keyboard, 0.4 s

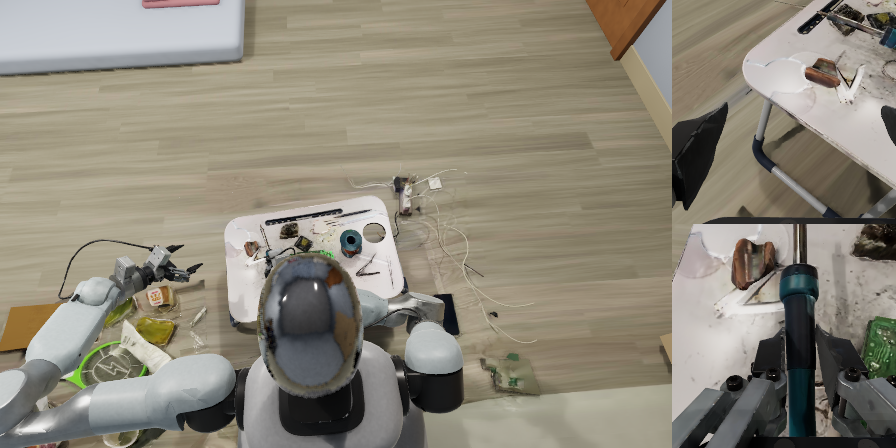R -222 1258 500, -35 72 60, 92 16 35, 19. L -457 1161 488, 54 57 62, 76 1 -66, 91. Camera 1319, -1 89 45, 100 1 0

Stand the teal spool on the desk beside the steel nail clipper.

R> a44 f29 s18 x19 L> a1
